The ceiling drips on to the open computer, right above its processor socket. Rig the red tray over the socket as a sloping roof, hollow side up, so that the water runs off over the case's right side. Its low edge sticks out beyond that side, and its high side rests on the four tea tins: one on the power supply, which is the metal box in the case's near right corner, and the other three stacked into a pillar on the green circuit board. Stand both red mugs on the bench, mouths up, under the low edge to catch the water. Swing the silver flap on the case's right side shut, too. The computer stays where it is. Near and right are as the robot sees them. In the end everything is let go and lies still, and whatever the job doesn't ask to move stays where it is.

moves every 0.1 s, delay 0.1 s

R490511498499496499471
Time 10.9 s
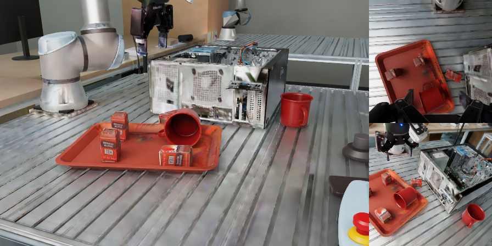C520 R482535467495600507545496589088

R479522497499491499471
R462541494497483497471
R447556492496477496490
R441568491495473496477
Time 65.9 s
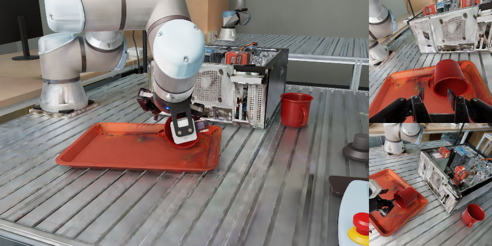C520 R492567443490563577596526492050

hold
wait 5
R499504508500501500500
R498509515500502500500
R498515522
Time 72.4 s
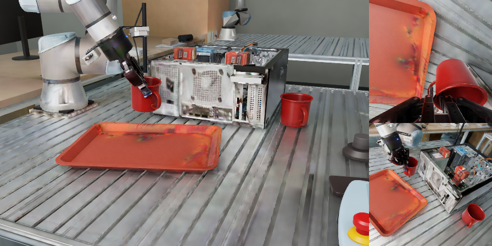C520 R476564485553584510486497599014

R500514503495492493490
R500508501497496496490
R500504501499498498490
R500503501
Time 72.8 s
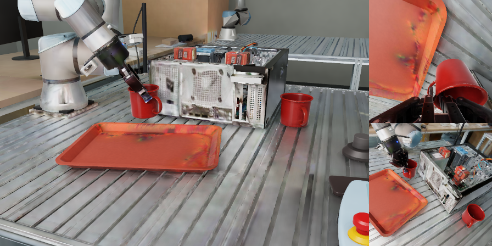C520 R476567486557582510480502598014

hold
hold
hold
hold
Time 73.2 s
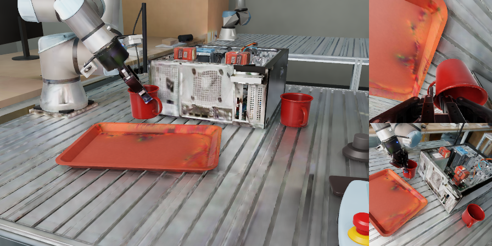C520 R476568486557581510480502598014

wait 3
R500506500499501501490
R501512501499503501490
R501515502499503501490
R501515502499503501490
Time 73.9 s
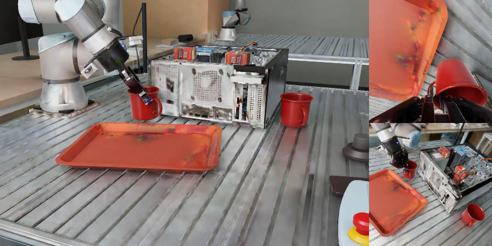C520 R476569486557582509481503598014

R500513501
R500511501
R500508501
R500505501
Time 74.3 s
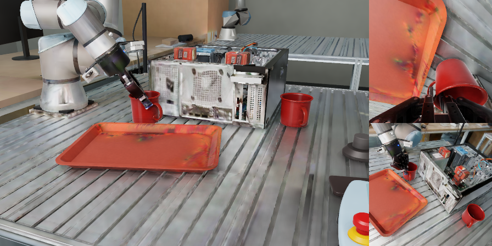C520 R476573487557582507482503598014

R500503500
hold
hold
hold
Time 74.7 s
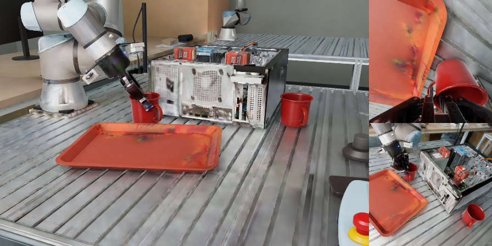C520 R476573486557582507482503598014

hold
hold
R500500501500500500514
R500501501500500500511
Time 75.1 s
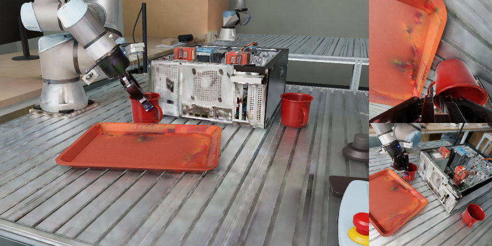C520 R476573487557582507482503598014

R500500500500500500511
R500500500500500500511
R492488499500500500511
R485477498
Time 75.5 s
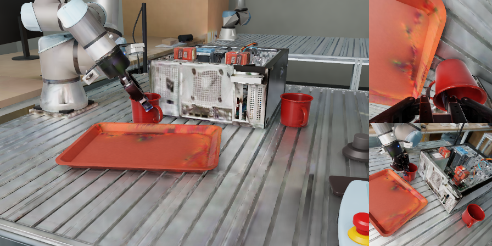C520 R476573487557582508483503598024

R472459488505499504500
R462445480510499507500
R465448456518499512500
R471455436524499515500
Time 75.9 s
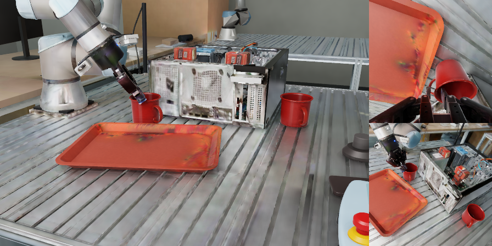C520 R470564483553584512482497598024

R483473417528499518500
R493488404530499520500
R502503397531498521500
R509514394532498521500
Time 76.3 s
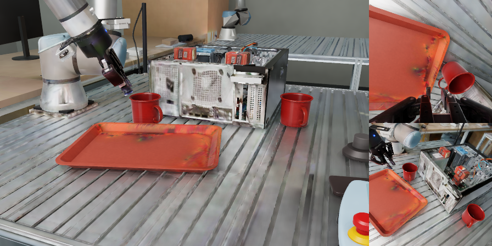C520 R465556464541585533484472595024

R514521394532498521500
R517526394532498521500
R518530396532499521500
R519533397532499521500
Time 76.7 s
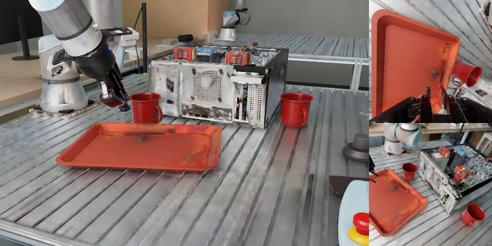C520 R469560438525579555490445583024

R519539405531499521500
R518543412530498520500
R515545438524498516500
R511545462518499512500
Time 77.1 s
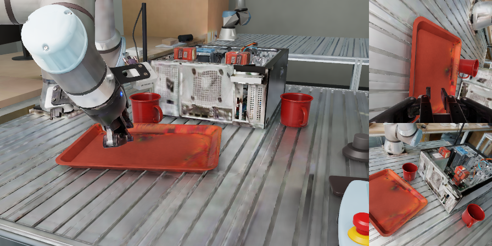C520 R473569416512566574500425567024

R507534481512499508500
R504523492507500505500
R502513497504500503500
R501507499
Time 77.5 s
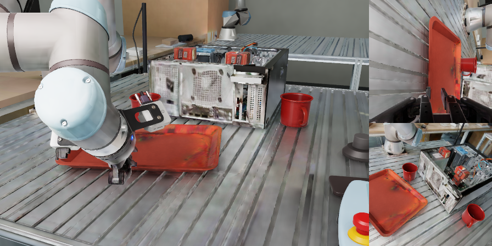C520 R475577411508559580505419559024

R500504500
R500502500
hold
hold
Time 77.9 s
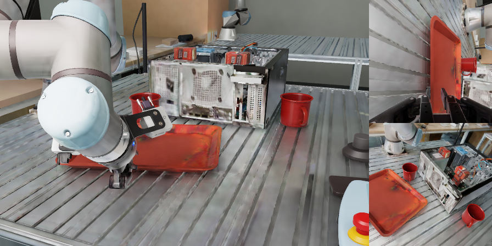C520 R475578411507559581506419558024

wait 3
R500506503
R500512506
R500517510
R501519513
R501516516
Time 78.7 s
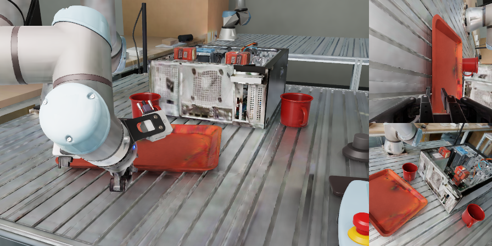C520 R475581413507559581506419558024

R502511518
R502506519
R502502518
R502501517
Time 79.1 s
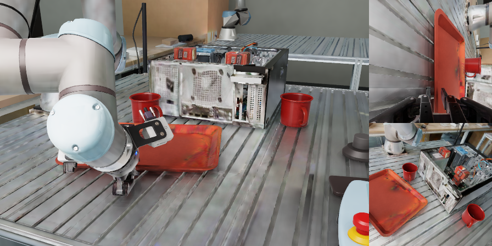C520 R475584417507558581506419558024

R502501515
R502500511
R501500507
R501499504
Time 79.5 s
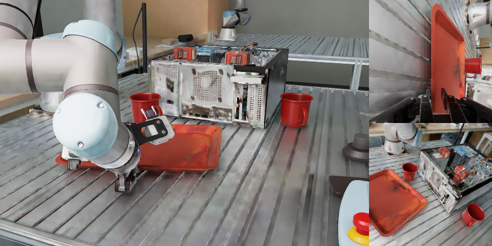C520 R476584420507558581506419558024

R501499502
hold
hold
hold
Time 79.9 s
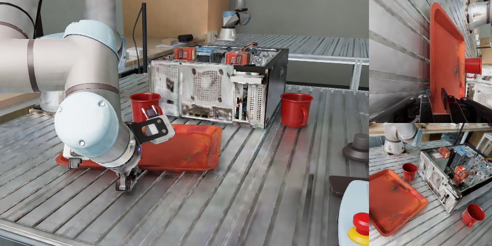C520 R476584421507559581506419558024

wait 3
R500500500
R500501501
hold
R500501502
R500502503
R500502503
R500502503
R500503503
R500503503
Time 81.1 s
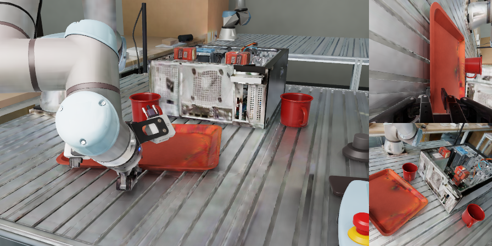C520 R476584421507559581506419558024

R500503503
R500500500
hold
R500499500
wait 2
